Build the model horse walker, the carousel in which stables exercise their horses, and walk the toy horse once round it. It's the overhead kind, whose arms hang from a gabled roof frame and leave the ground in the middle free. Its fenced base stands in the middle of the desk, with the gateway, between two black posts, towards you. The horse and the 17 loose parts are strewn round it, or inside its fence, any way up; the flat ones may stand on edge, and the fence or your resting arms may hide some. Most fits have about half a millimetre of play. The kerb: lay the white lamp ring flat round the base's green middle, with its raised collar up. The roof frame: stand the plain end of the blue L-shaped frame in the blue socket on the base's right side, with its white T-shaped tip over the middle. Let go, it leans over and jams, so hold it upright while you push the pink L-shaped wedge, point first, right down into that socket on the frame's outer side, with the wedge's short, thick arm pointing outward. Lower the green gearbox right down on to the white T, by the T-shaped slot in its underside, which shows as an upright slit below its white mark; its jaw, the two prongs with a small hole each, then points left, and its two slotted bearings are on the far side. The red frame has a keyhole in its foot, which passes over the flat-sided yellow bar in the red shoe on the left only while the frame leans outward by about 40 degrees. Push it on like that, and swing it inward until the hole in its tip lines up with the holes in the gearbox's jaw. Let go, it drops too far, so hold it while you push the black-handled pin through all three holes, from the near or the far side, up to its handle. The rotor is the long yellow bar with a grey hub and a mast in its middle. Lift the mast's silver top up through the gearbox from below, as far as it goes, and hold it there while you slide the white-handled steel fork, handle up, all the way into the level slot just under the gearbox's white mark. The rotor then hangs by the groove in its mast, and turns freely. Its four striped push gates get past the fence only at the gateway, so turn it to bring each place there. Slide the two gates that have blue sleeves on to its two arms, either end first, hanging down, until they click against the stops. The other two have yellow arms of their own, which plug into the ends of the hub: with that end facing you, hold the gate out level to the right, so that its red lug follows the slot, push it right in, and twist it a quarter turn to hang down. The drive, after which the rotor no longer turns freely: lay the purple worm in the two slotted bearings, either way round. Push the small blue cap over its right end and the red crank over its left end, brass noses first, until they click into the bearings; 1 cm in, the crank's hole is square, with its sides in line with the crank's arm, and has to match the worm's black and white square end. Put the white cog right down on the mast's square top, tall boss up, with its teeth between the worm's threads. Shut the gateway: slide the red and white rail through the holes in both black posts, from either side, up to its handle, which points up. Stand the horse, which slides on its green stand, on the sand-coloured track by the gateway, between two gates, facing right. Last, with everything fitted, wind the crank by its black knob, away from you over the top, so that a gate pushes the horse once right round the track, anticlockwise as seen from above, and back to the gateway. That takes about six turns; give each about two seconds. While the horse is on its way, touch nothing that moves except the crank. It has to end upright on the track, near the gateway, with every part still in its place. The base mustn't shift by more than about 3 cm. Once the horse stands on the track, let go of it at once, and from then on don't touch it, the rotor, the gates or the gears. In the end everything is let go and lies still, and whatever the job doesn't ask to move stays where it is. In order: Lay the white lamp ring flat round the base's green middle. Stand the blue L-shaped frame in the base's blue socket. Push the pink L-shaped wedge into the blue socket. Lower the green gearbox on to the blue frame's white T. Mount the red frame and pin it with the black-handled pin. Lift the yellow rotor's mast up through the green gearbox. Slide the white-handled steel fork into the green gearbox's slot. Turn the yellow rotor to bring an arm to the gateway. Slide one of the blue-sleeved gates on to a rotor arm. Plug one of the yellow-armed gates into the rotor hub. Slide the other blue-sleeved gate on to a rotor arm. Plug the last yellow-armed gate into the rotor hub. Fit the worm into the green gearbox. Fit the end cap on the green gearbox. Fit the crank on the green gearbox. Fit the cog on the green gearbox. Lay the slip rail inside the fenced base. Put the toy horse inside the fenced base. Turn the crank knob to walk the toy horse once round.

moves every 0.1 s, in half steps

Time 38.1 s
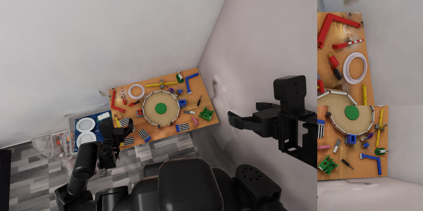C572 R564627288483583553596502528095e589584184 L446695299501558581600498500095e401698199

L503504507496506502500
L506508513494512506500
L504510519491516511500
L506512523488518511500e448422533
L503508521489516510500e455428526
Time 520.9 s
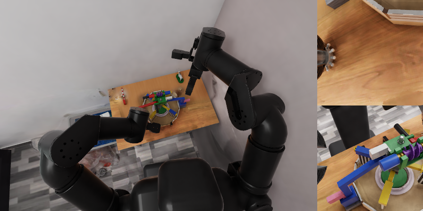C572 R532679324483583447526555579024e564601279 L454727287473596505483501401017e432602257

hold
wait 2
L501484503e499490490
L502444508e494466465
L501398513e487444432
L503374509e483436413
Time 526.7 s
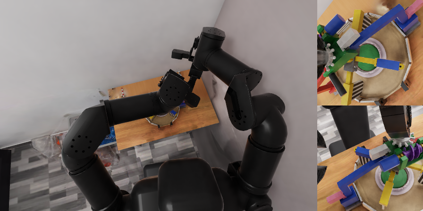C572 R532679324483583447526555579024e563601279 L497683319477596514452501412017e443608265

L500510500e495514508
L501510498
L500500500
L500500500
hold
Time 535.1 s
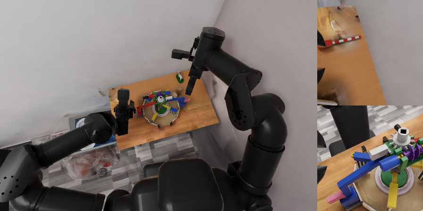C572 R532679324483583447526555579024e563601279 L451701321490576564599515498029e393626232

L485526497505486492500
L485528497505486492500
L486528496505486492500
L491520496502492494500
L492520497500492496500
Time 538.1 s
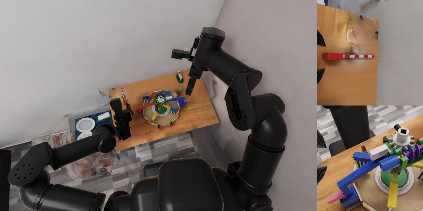C572 R532679324483583447526555579024e563601279 L443718321482571568597500526029e390641233

hold
L491520521e506504516
L483556556e520510546
L484568561e525514557
L489540531e515510531
L497510508
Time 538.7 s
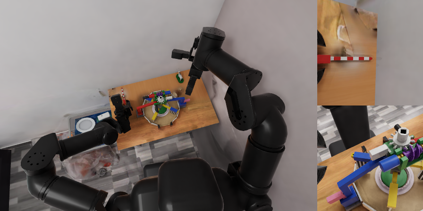C572 R532679324483583447526555579024e563601279 L440728330482571568597500526029e393642240

hold
L503498502
hold
hold
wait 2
L500500500502500501471
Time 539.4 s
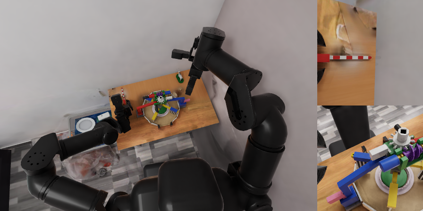C572 R532679324483583447526555579024e563601279 L440727330482571568597499526025e393642240

L500500500502500501471
L499502497500500500480
L499502497498500499489
L499502497498500499489
L499502497499500502489
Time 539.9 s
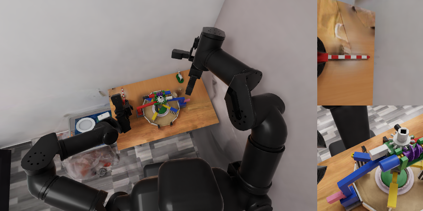C572 R532679324483583447526555579024e563601279 L440727331482570569597499526012e393642240

L498504496
L499504497
L499502497
L499502497
L499502497
L499502497
L499502497
L499502497
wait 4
R499508490497502501500e498498499
R500526460486506503500e501498498
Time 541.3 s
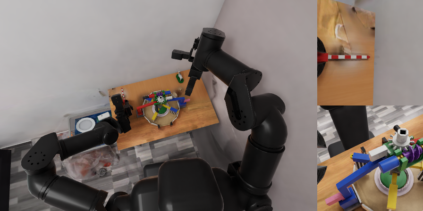C572 R531680322481582446526558578024e563601279 L440727331482570569597500526012e393642240

R502546423472510506500e504496498
R506556395462516507500e507496497
R508554381460524507500e508494495
R506546380460530507500e509492494
R505534393463530505500e508494495
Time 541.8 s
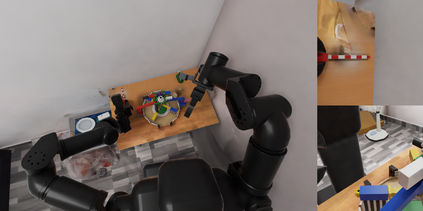C572 R531692295462558428533581548024e565599278 L440727331482570569597500526012e393642240

R502524416471526505500e505496496
R502512449482518502500e504496498
R504504479494508498500e501498498
R502500497
hold
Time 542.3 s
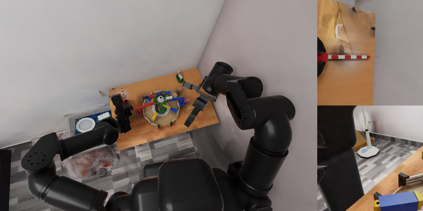C572 R531694286454550427536586536024e566599277 L440727331482570569597500526012e393642240

hold
hold
L498480499
L499458497
L494430484503506499490
L488410471506516499490
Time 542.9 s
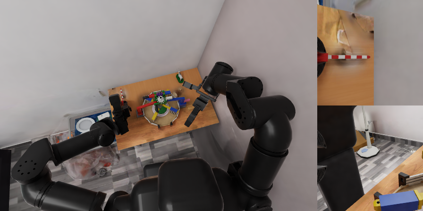C572 R531694286454550427536586536024e566599277 L440722327483572567597501523012e391640235

L482414450504526498490
L482418439506532499490
L486428441507534497490
L493434445507534497490
L491446466507524500490
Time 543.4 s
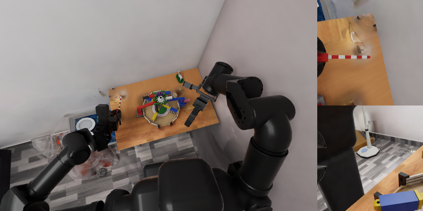C572 R531694286454550427536586536024e566599277 L437706308506573568600500491012e383653200

L494458484507516500490
L495468485507514500490
L495472485506514499490
L496474488504512500490
L493474488504512500490
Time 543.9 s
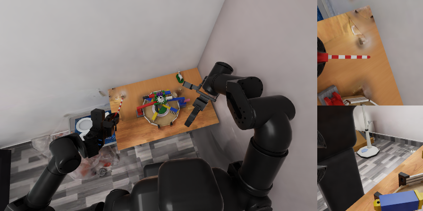C572 R531694286454550427536586536024e566599277 L437702302516572568598499478012e385661193

L496476483504516500490
L496476483504516500490
L498474484504516500490
L496478495504508500490
L497480493504510500490
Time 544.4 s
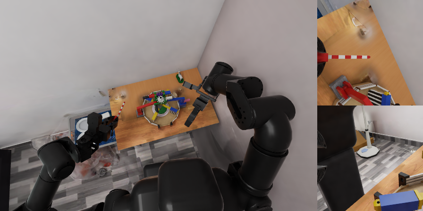C572 R531694286454550427536586536024e566599277 L438699296526572564593499463012e386665189

L504484483504518500490
L502480482504520500490
L501482487504514500490
L502482489504514500490
L508486484504522500490
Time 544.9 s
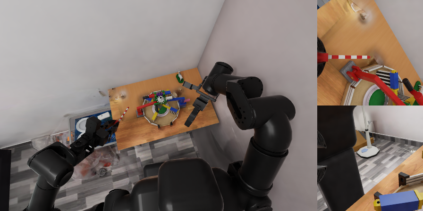C572 R531694286454550427536586536024e566599277 L440697290538572559585499447012e388670187

L509486482504522500490
L505488492504512500490e503492481
L505492492504514500490e502486478
L511498483502522501490
L514498483502522501490
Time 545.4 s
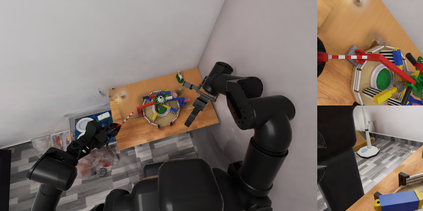C572 R531694286454550427536586536024e566599277 L443697285548571551574499432012e389670182

L516500486503522499490
L519504486503524499490
L520506484502524501490
L522510488502524501490
L522512492503522499490
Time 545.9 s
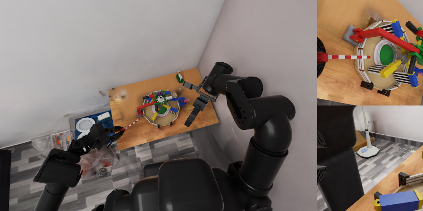C572 R531694286454550427536586536024e566599277 L448699280558571540557500418012e390669180

L520512491502522501490
L513508494502516501490
L516508498500516500490
L517512499500518500490
L517516499502518501490
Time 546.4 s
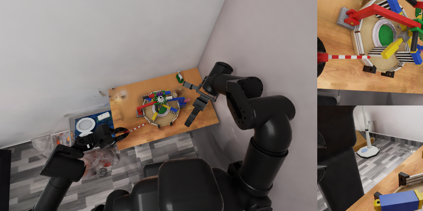C572 R531694286454550427536586536024e566599277 L453703278564571530543500410012e389667182

L518516498502518501490
L512508500502512501490
L509508504502508501490
L513512506503510499490
L515516507503512499490
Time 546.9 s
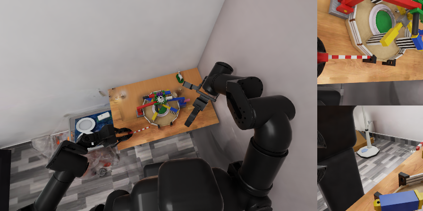C572 R531694286454550427536586536024e566599277 L458707278567570523533500405012e387664185

L513516506502510501490e490476522
L512512508502510501490e490476522
L510510507502508501490
L507510507502506501490
L508508505502508501490
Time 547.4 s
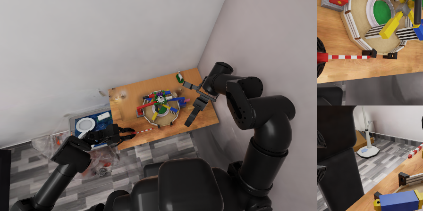C572 R531694286454550427536586536024e566599277 L461711278569570518525499403012e386661189

L506506509
L503506509
L503504509
L503504509
L503504509502504501490
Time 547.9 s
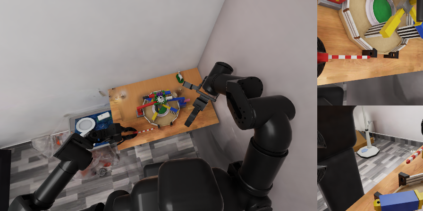C572 R531694286454550427536586536024e566599277 L463713279569571516524499403012e385659192

L502504508
L502502508
L502500508
L502500508
L502502508
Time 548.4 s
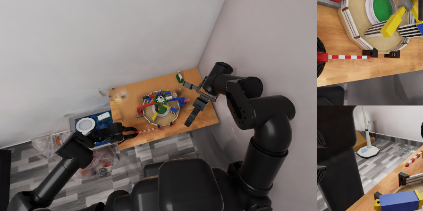C572 R531694286454550427536586536024e566599277 L463715279569571516523499403012e384658194

L503502507
L503500507503502499490
L502500508
L501502510
L502502508
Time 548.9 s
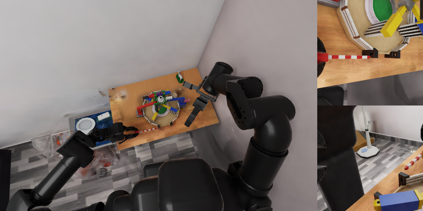C572 R531694286454550427536586536024e566599277 L464716280569571515522499403012e384657196

L502500508502502501490
L500500507
L500498507
L498496506
L498494506
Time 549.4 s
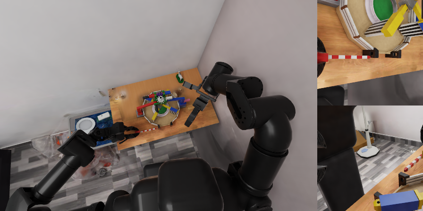C572 R531694286454550427536586536024e566599277 L465717280569571515522499402012e384656197

L498494506
L498494506
L498494506
L500496504
L500498504
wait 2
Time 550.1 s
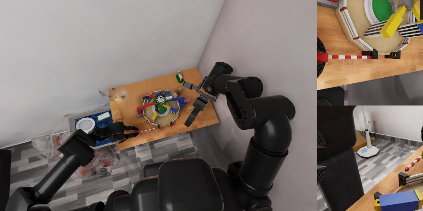C572 R531694286454550427536586536024e566599277 L465716281569571515521500402012e384656197

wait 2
L502504504e499494509
L510514511499502502490e497484527
L511520509e497482534
L505512503e499492516
L501504498
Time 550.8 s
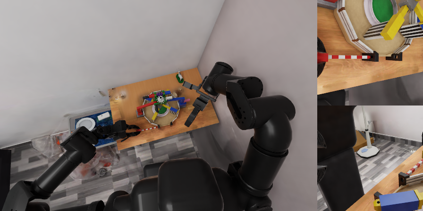C572 R531694286454550427536586536024e566599277 L466719283569571514520500402012e383653202

hold
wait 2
L504500500
L506502502
L507502500
L507502500
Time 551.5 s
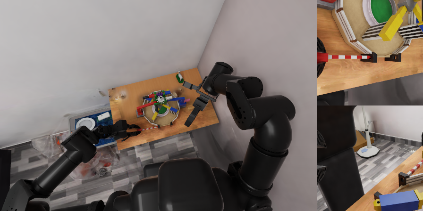C572 R531694286454550427536586536024e566599277 L467719283569571515521500402012e383652203

L508502498
L507502497
L506502499
L507502500
L507502500
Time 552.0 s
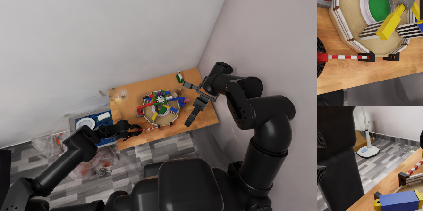C572 R531694286454550427536586536024e566599277 L469719283569571514521500402012e383652204

L507502500
L507502500
L506500499
L506500499
L507500500
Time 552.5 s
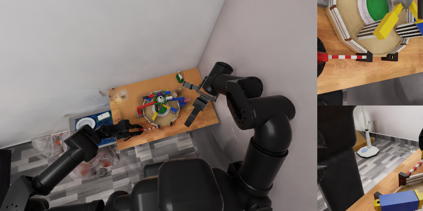C572 R531694286454550427536586536024e566599277 L470719283569571514521500402012e383651206

L509500501
L507502500
L507502500
L507500500
L507500500
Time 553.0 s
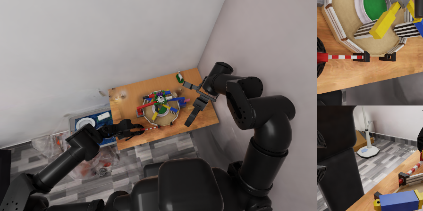C572 R531694286454550427536586536024e566599277 L472719284569571514521500402012e383650207

L507500500
L507500500
L507502500
L507502500
L507500500
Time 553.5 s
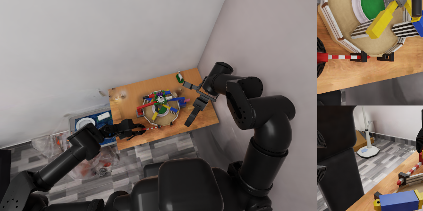C572 R531694286454550427536586536024e566599277 L474719284569571514521500402012e383649209

L507500500
L507500500
L507500500
L507500500
L507502500
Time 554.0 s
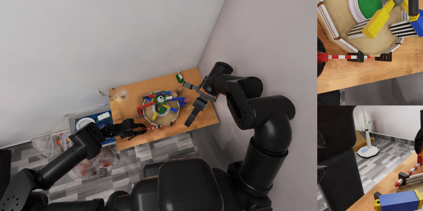C572 R531694286454550427536586536024e566599277 L475719285569571514521500402012e384648211

L507502500
L507500500
L507500500
L507500500
L507500500
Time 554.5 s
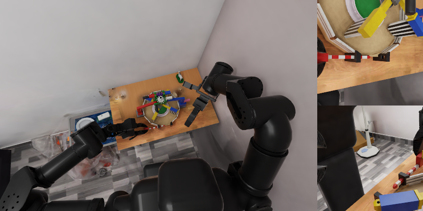C572 R531694286454550427536586536024e566599277 L477719285569571514521500402012e384648213

L507500500
L506500499
L507500500
L507500500
L507500500
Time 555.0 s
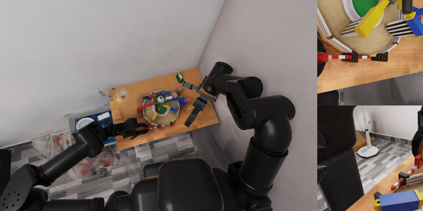C572 R531694286454550427536586536024e566599277 L478719285569571514521500402012e384647215

L507500500
L507500500
L507500500
L507500500
L507500500
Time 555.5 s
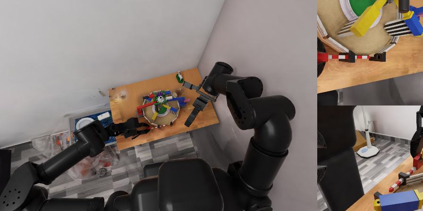C572 R531694286454550427536586536024e566599277 L480719286569571514521500402012e384646217

L507500500
L507500500
L509500501
L507500500
L507500500
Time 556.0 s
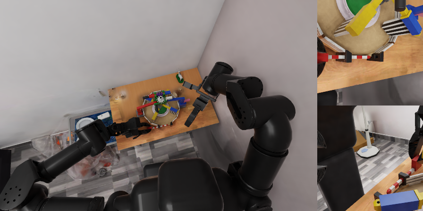C572 R531694286454550427536586536024e566599277 L482719286569571514521500402012e385645218

L507500500
L507500500
L507500500
L509500501
L507500500
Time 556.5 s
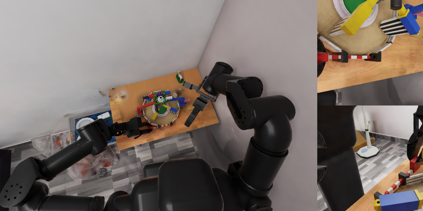C572 R531694286454550427536586536024e566599277 L483719286568571514521500402012e385645220

hold
hold
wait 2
L504500500
L506500502
L506500502
